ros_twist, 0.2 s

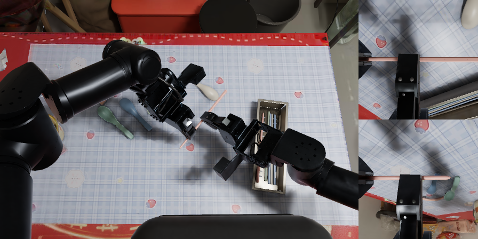R 407 -49 101, 54 68 -50, 31 39 87, 5. L 357 5 107, -31 -39 -87, -53 -68 50, 7. Camera 156 33 908, 29 0 -96, 1 -100 0

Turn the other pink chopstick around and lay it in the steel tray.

right_twist: {linear: {x: -0.001, y: 0.004, z: 0.002}, angular: {x: 0.00, y: 0.00, z: 0.00}}
right_gripper: {position: 0.000}
left_twist: {linear: {x: 0.000, y: -0.001, z: 0.000}, angular: {x: 0.00, y: 0.00, z: 0.00}}
left_gripper: {position: 0.022}
